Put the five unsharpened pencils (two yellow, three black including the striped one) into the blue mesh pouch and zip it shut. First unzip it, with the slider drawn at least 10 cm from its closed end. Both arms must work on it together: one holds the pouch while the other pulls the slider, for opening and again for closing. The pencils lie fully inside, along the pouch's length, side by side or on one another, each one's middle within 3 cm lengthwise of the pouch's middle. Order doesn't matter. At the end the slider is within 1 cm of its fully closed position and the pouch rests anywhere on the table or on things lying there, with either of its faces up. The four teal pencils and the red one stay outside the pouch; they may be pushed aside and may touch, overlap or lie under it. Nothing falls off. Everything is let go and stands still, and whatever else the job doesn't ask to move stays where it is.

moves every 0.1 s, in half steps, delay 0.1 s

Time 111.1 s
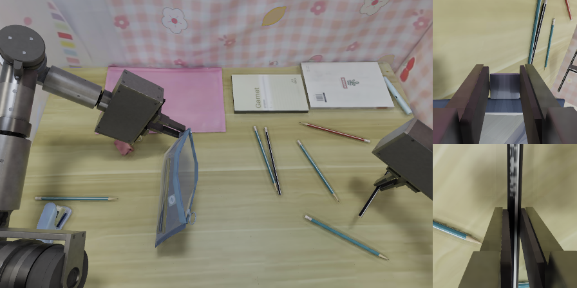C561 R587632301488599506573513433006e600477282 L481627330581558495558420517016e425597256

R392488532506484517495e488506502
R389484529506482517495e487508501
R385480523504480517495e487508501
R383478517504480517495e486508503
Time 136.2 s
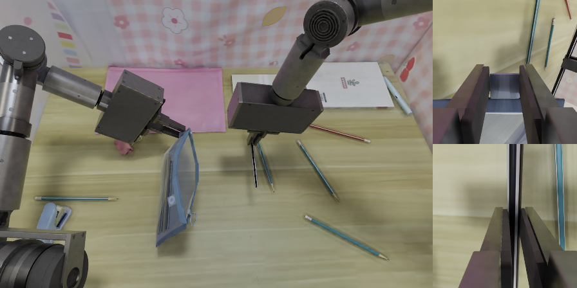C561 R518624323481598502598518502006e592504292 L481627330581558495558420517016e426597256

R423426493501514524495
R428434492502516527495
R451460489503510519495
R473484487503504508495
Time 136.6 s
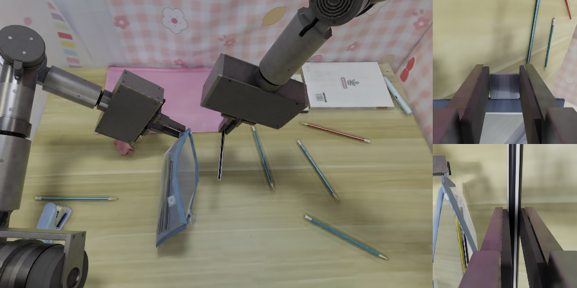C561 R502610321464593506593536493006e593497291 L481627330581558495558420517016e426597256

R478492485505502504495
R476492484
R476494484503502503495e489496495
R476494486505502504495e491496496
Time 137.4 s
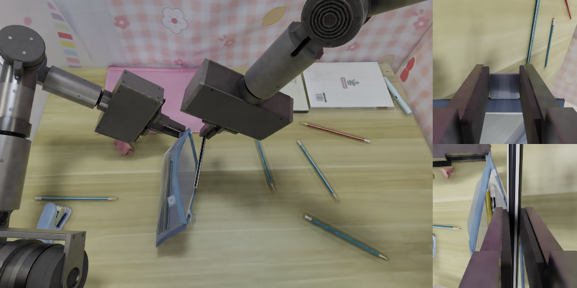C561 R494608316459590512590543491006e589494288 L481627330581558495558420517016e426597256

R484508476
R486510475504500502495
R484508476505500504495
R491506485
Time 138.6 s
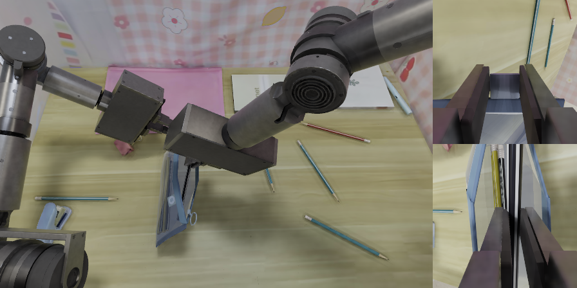C561 R487614303456588516589546491006e579491283 L481627330581558495558420517016e426597256

R484522485
R487520484
R486520488494496500495
R484524491489492500495e528566537
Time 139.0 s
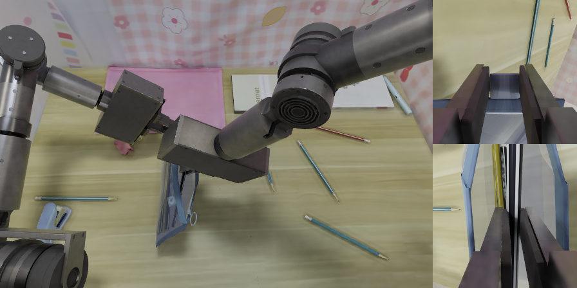C561 R484617301456589515589545492006e576494282 L481627330581558495558420517016e426597256

R487520495490496503495e530560534
R492514499481490503495
R496510505471482501495
R498510506479492504514
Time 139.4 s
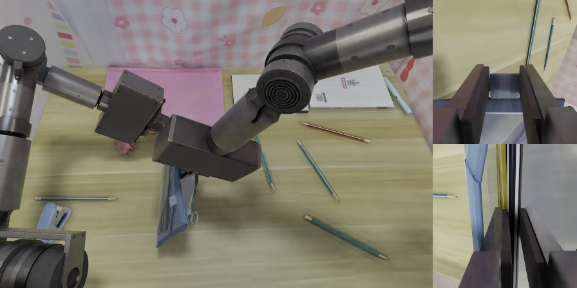C561 R482620300455589502589545495006e582506289 L481627330581558495558420518016e426597256

R496506500492500503506
hold
hold
hold
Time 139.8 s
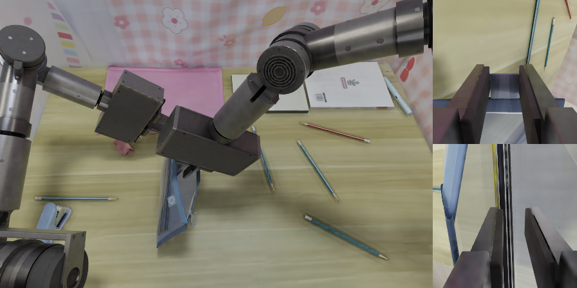C561 R482621301454589496589545494012e586515292 L481627330581558495558420517016e426597256

hold
hold
R519474512501502498500
R538446524503502497500
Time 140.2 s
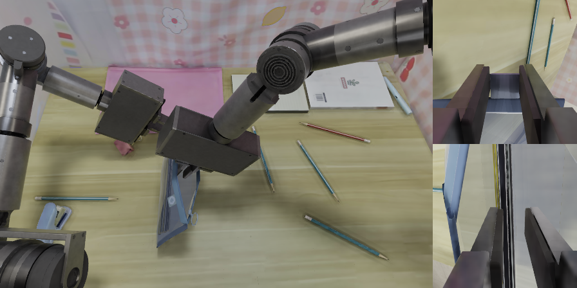C561 R482621301455589495589545494012e587514292 L481627330581558495558420517016e426597256

R545436544506502496500
R544438550506504496500
R540440555507506494500
R540442557507506494500
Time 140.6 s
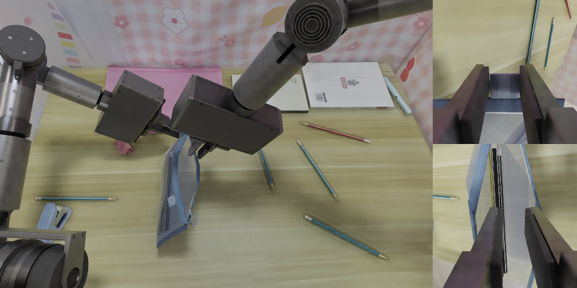C561 R490609308458591499590542494012e593504292 L481627330581558495558420517016e426597256

R523466535505504498500
R508488512
hold
hold
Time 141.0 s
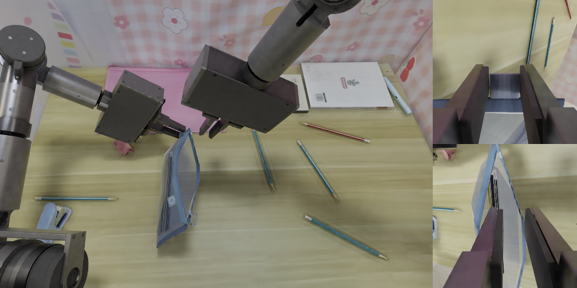C561 R495603314459591502591541493012e596499292 L481627330581558495558420517017e426597256

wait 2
R499500491498498499500e498500499
R495498464492492503500e501494498
R491494432489488506500e503486497
R496492410484486507500e507478494
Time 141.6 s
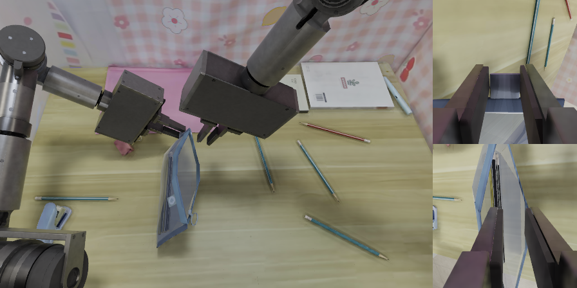C561 R494603308458591497590542494012e596498292 L481627330581558495558420517017e426597256

R498490398481484510500e507474492
R506490401481488510500e509472493
R510490411482492508500e509474493
R513492425484494507500e507476492
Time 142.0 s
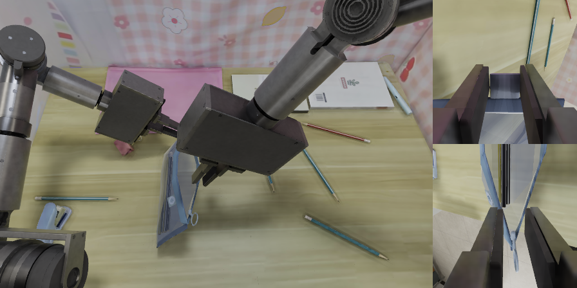C561 R493600287452586480588548497012e597493290 L481627330581558495558420517017e426597256

R513496447490496504500e507482494
R510498470493498501500e504488495
R505498489e503494499
hold
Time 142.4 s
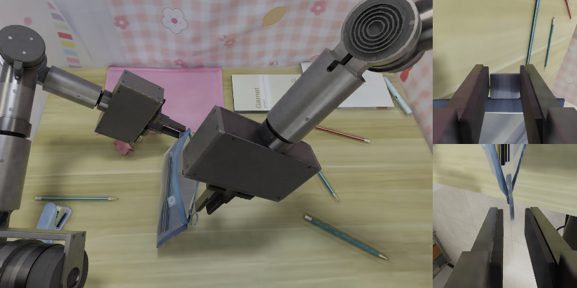C561 R495599278450582473586550496012e598490289 L481627330581558495558420517017e426597256

hold
hold
hold
R493510497502500501511
R487520495502500501511
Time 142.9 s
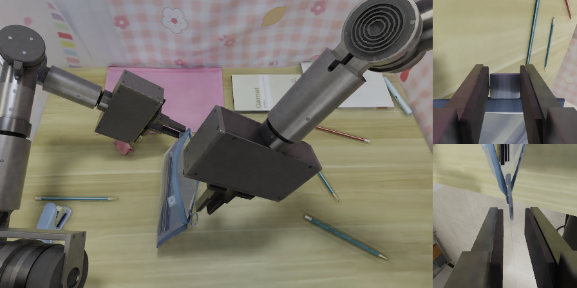C561 R495599278450582473586551496015e598490289 L481627330581558495558420517017e426597256

R486522492
R485524490
R487522490
R489518491
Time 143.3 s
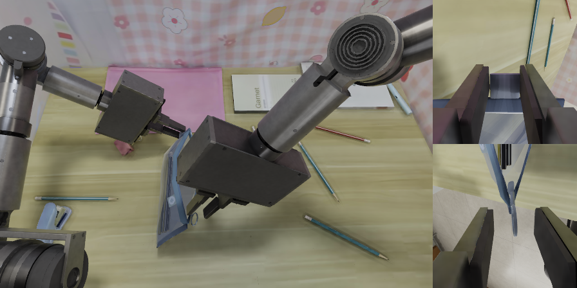C561 R492604277450582474586551496022e595493290 L481627330581558495558420517017e426597256

R493510495498500499495
R497504497498500499495
R500502500500500500492
R501500498500500500492
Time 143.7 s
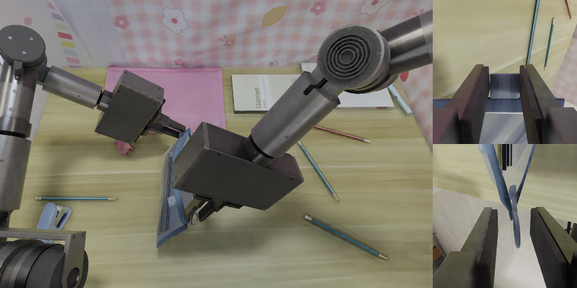C561 R491605276450583474586551496016e594495290 L481627330581558495558420517016e426597256

R501500498500500500494
R500500500500500500495
R500500500500500500495
hold
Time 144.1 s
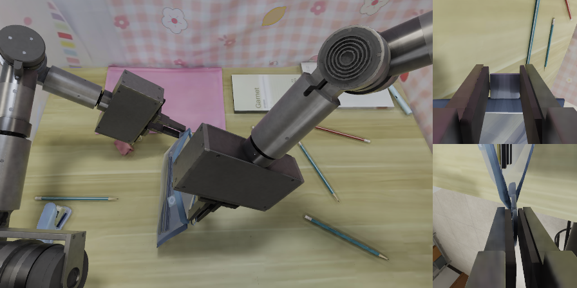C561 R491605276450582473586551496004e594495290 L481627330581558495558420517017e426597256

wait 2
R500500500500500500506
R499502513
R499504523
R497504518
R497504518
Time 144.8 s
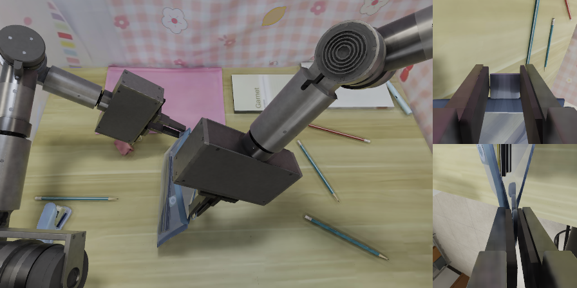C561 R491606279450583474586551496003e594496290 L481627330581558495558420517017e426597256

R499506523
R498506527
R497506529
R497504523
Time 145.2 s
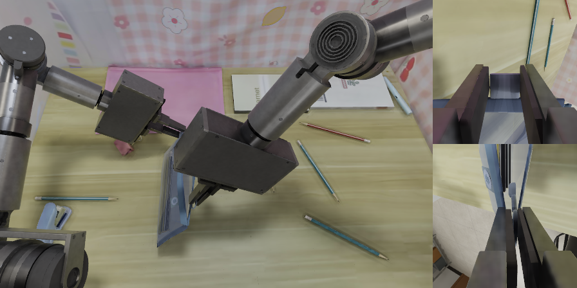C561 R490607284450583474586551496003e594498291 L481627330581558495558420517017e426597256

R498504521
R498504525
R497506529e503522508
R497506529e503524508
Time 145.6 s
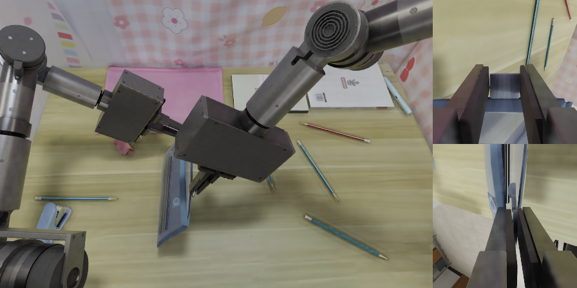C561 R490608289450583474586551496003e593500291 L481627330581558495558420517017e426597256

R498506527
R498506527
R497506529
R497506529
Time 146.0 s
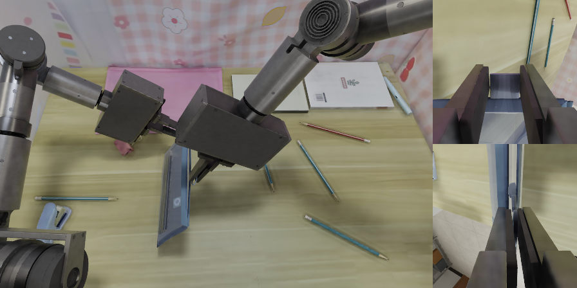C561 R490608294450583474586551495003e594504292 L481627330581558495558420517017e426597256

R497506529
R498506527
R498504516
R498504516
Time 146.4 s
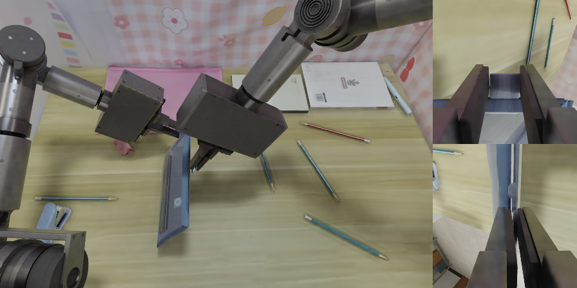C561 R489610300450583474586551496003e592507293 L481627330581558495558420517017e426597256

R497504523
R496506526
R498506527
R497506529
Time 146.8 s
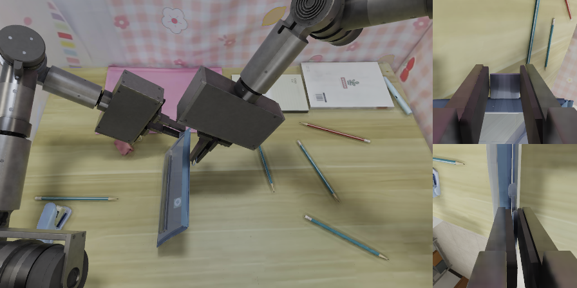C561 R489610305450583474586551496003e591510293 L481627330581558495558420517017e426597256

R498504516
R498504516
R497504523e495526502
R497506529e493530501
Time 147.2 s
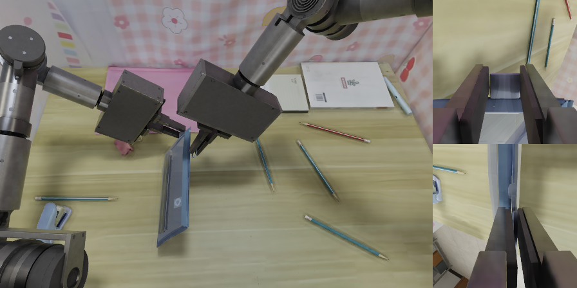C561 R489611310450583474586550496003e589513293 L481627330581558495558420517017e426597256

R496506526
R496506526
R496504516
R496506516
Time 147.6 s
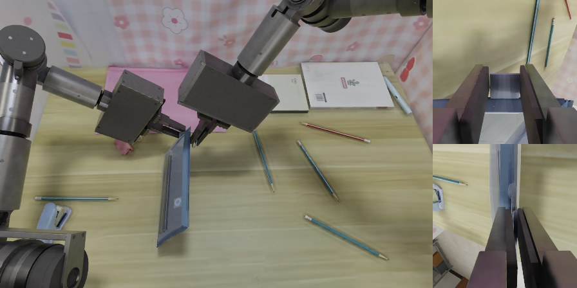C561 R489612315450583474586550495003e587518293 L481627330581558495558420517017e426597256

R497504523
R497504523
R496506520
R496506520
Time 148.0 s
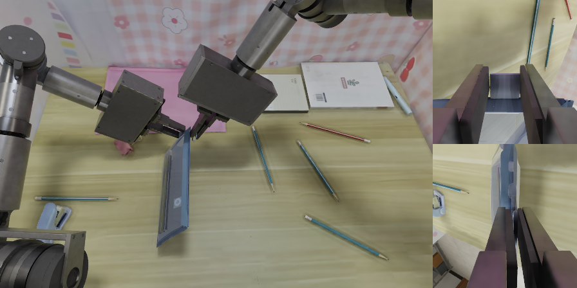C561 R488613320450583474586550496003e584521292 L481627330581558495558420517017e425597256

R497504514
R497502503500500500516
R498502499500500500516
R500500500500500500506
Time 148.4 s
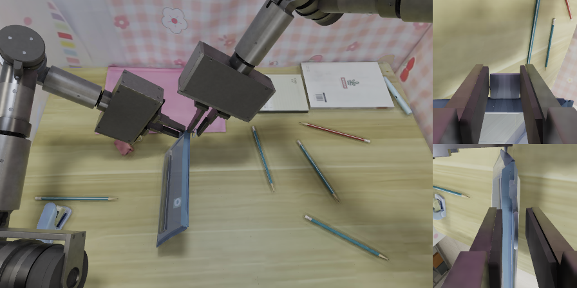C561 R488613321450583474586550496016e582523291 L481627330581558495558420517017e425597256

hold
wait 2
R518472509
R536442519
R527456519
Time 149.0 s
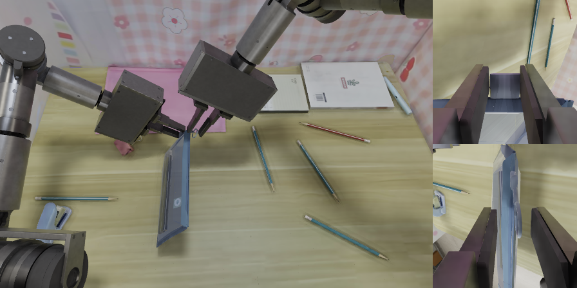C561 R489612321451583473586550496019e583522291 L481627330581558495558420517017e425597256

R509484510
hold
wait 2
R509500495502500496500e502490501
R529496486504498484500e509466499
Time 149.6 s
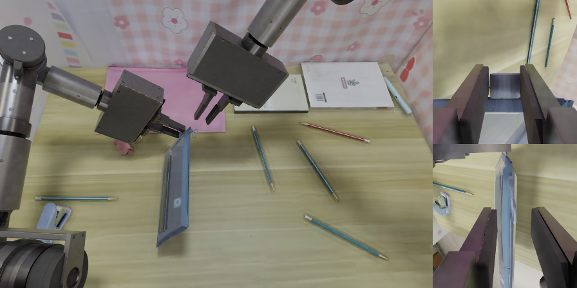C561 R492606324451583474586550496019e587516292 L481627330581558495558420517017e425597256

R558490478509496471500e514436497
R582484473516496466500e523408492
R608476473523496460500e530390484
R626470477525496459500e533384477
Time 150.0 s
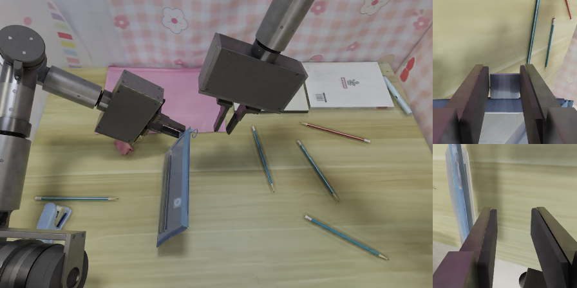C561 R506605317470593480595530501019e589504291 L481627330581558495558420517017e425597256

R626464482526498463500e530390469
R618464485524500467500e527402466
R595466489519500475500e522422468
R558476495512498486500e515452478
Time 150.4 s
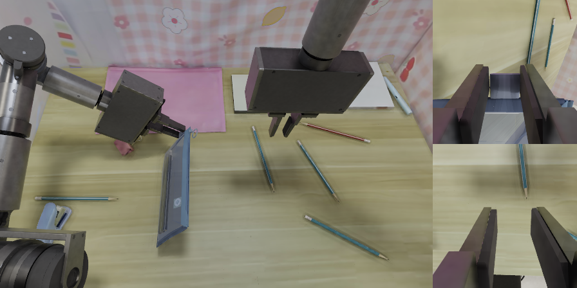C561 R530600313496600496600504504019e595484286 L481627330581558495558420517017e425597256

R524490499506500496500e508480490
R504496500
hold
hold
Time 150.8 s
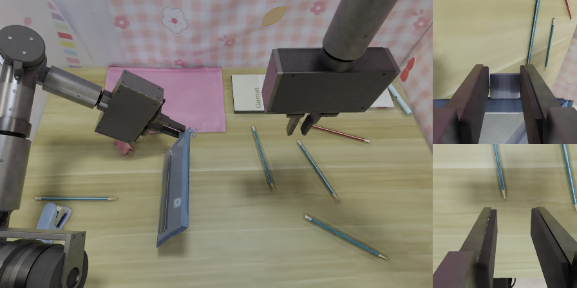C561 R535598313500600500600500505019e597478283 L481627330581558495558420517017e426597256

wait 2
L498508499502502516490
L498516499502502531490
L502516501505504536490
L502516501507506537490e487492512
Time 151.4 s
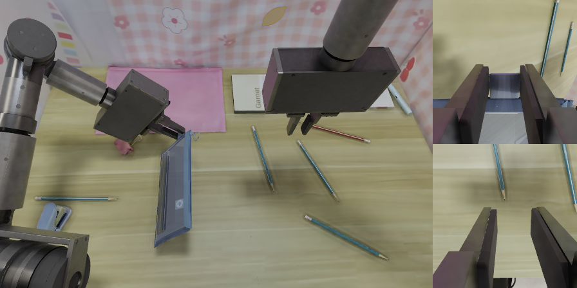C561 R536598313500600500600500505019e597478283 L480629330572569496569430516017e426596257

L502516501507506537490e481490514
L494520500507506537490
L496518498507504537490
L500516500507504537490
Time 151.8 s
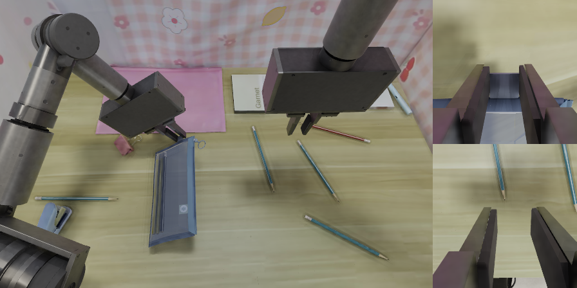C561 R536598313500600500600500505019e597478283 L479633330550587497586451511016e425594260

L503516499505506536490e498478525
L502516501505506536490e497474529
L493516501506506539490
L497512501506504539490
